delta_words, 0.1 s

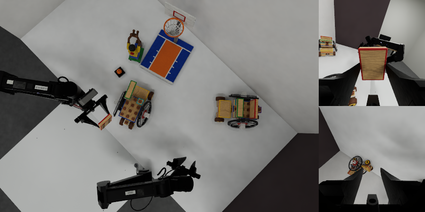R 153 1086 -156, 54 71 45, -84 45 31, 49. L -238 925 35, 71 3 -70, -66 -29 -69, 63. Camera 1233, 0 99 11, 100 0 0

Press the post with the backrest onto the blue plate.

R left 1 down 21 near 51 tipaway 3 cw 22 tipleft 11 close 1 L close 41
